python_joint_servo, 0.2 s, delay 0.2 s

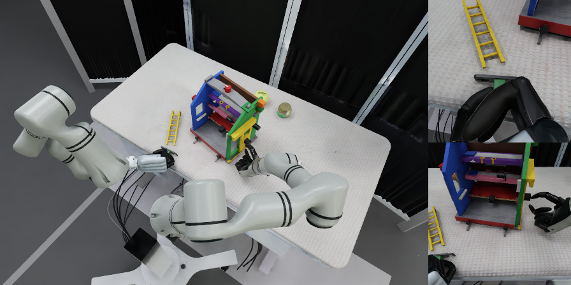R joints 44 -76 34 -90 -87 -28 -205, 406 -117 74, 82 57 0, 0 0 -100, 29, tips -16 96 111, -32 121 134, -29 87 77, -41 86 60, -60 81 54. L joints 10 -110 -16 -61 -21 -63 -97, 238 151 8, 74 14 -66, 18 -98 -1, 15, tips 15 96 107, 40 109 135, 36 84 80, 48 85 63, 64 81 53. Camera -136 -338 976, 46 31 -83, 57 -82 0
right.servo_j([0.760, -1.332, 0.590, -1.566, -1.514, -0.497, -3.576])
right.gripper.move(0.029)
right.move_thumb(-0.016, 0.096, 0.111)
right.move_index(-0.032, 0.121, 0.134)
right.move_middle(-0.029, 0.087, 0.077)
right.move_ring(-0.041, 0.086, 0.060)
right.move_little(-0.060, 0.081, 0.054)
left.servo_j([0.179, -1.914, -0.277, -1.071, -0.366, -1.097, -1.693])
left.gripper.move(0.015)
left.move_thumb(0.015, 0.096, 0.107)
left.move_index(0.040, 0.109, 0.135)
left.move_middle(0.036, 0.084, 0.080)
left.move_ring(0.048, 0.085, 0.063)
left.move_little(0.064, 0.081, 0.053)

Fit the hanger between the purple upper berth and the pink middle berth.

right.gripper.move(0.035)
right.move_thumb(-0.016, 0.097, 0.110)
left.servo_j([0.186, -1.900, -0.278, -1.111, -0.365, -1.074, -1.687])
left.gripper.move(0.000)
